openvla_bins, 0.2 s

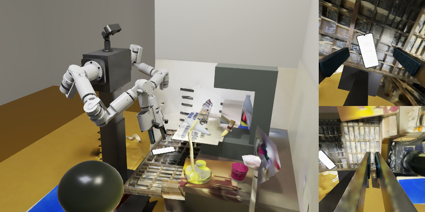R -35 190 1519, 19 94 26, -35 32 -88, 8. L 34 197 1911, 31 92 26, -5 29 -96, 93. Camera 742, 0 -94 -34

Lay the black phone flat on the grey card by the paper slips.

128 128 128 128 128 128 16 122 162 144 125 109 127 254
